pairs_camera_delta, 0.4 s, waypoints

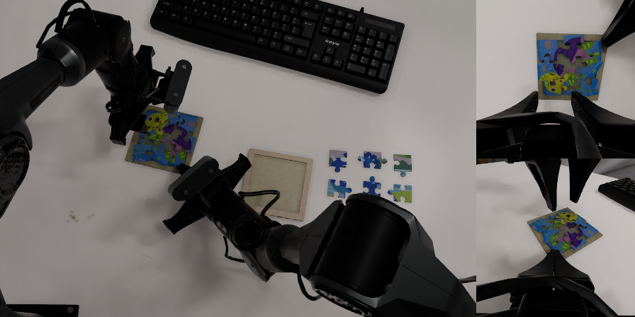R -88 23 880, -58 -44 69, 74 -64 21, 0. L -155 -76 888, 9 34 94, -23 92 -31, 49. Camera 852, -1 -33 -94

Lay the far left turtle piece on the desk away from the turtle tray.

R: position x=+0 y=+0 z=+0 | L: position x=+6 y=+9 z=+13 rotation rx=-1.4 ry=-0.6 rz=-0.7 grip=+1
